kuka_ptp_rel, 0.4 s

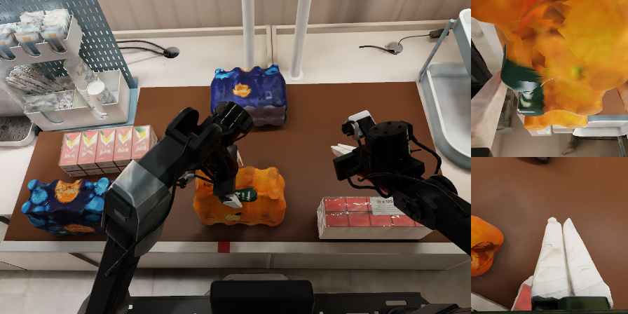R joints 21 91 -56 7 1 -1, 352 -188 233, 71 29 -64, 38 -93 -1, 0. L joints -39 132 -127 77 -14 -128, 297 35 182, 0 -29 -96, 100 -4 1, 98. Camera -23 3 908, 47 4 -88, -1 -100 -6

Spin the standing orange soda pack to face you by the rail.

L: PTP_REL {A1 0.14, A2 0.32, A3 -0.15, A4 0.18, A5 -0.21, A6 0.47}
L: GRIP(56.6)
